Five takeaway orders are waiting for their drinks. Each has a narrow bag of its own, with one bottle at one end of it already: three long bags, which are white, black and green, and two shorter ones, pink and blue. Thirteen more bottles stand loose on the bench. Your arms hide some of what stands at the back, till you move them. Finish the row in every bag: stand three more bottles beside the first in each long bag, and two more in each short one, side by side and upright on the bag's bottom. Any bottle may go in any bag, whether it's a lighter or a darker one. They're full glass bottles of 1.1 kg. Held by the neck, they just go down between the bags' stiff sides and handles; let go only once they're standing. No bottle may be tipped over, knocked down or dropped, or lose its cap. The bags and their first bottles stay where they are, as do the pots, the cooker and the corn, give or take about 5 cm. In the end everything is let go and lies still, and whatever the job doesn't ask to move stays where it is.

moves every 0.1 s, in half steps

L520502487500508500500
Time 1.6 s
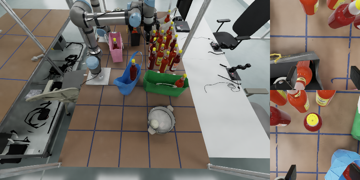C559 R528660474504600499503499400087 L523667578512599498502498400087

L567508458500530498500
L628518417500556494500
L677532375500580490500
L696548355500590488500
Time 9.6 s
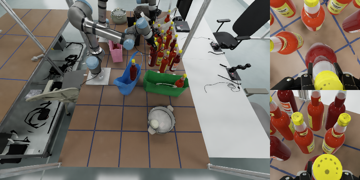C559 R551672470548586519535500406037 L549676570514599491448500415037

R492384420 L461400601498512498490
R489380402500496498490 L455394613498514498490
R489374390 L451388625500514498490
R487372378 L449386631500514498490
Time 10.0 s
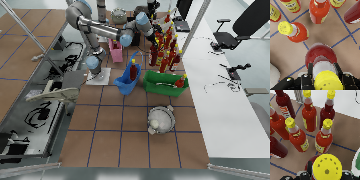C559 R550660459548586519537500407037 L544665583513599490443499418037

R490400404 L461410601500512498490
R489400400500498498490 L459410603500512498490
R487402394 L457410607500512498490
R487394380500496498490 L453402619500512498490
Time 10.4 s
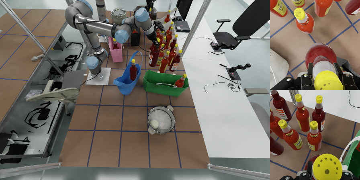C559 R548648446548586520537501407037 L539655596513599489439499421037

R487398380 L453406617500512498490
R487404384 L455410611500512498490
R490422404 L462426591500510498490
R492438422 L470440573500508498490
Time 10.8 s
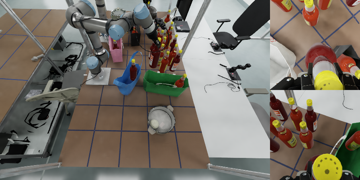C559 R547637433548585520538500408037 L534645609512599489435499424037

R495458448 L479456549500506498490
R497472468 L487470530
R500482482 L492480516
R500488492 L496486508
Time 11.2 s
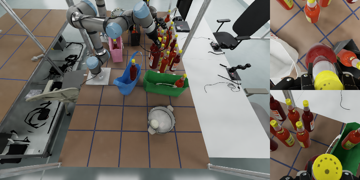C559 R546634427548585520539500408037 L532642614512599488434499425037

R500492496 L498490504
R500496500 L498492500
L500494500
hold
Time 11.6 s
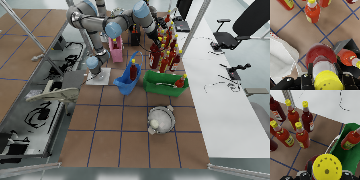C559 R546633427548585520539500408037 L532640615513599488434500425037

hold
hold
hold
hold
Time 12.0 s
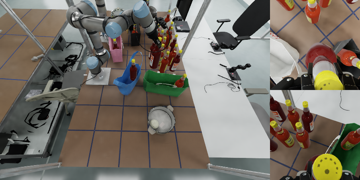C559 R546633427548585520539500408037 L532640615513598488434500425037

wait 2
L478498503
L420492508
L348488514
L284492512
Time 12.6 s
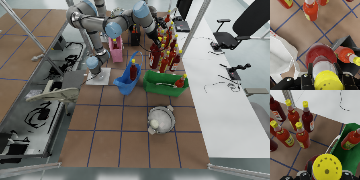C559 R546633427548585520539500408037 L524639615513598488434500425037

L260502506
L288510500
L348512496
L406512496
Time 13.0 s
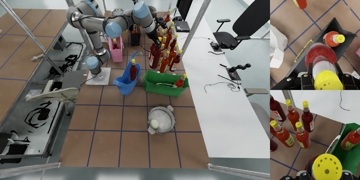C559 R546633427548585520539500408037 L499639616513598489434500425037

L450508497
L474506499
L488504498
L494504500
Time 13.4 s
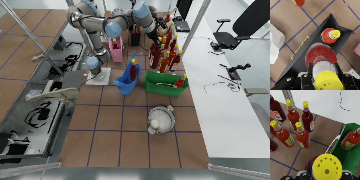C559 R546633427548585520539500408037 L495639616513598488434500425037

L496504500
hold
hold
hold
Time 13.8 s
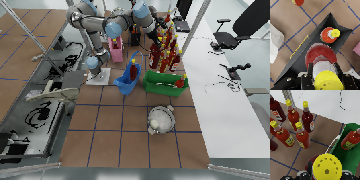C559 R546633427548585520539500408037 L494640616513598488434500425037

hold
R492502494
R467504479498496502490
R429510460498494504490
R382516441496490506490
R340524432496486506490
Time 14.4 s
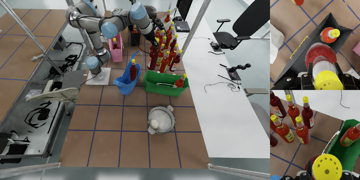C559 R539634423547586521541500409037 L494640616512599488434499425037

R306532431498484506490
R286538442498482504490
R281544460500482502490
R289550481502484500490
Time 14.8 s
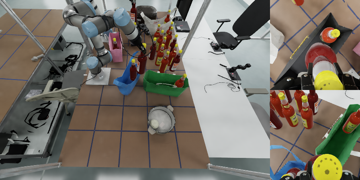C559 R515638415543587523547500412037 L495640616513599488434500425037

R308552501504484496490
R336550514506486494490
R371544521506490492490
R408534520504492494490
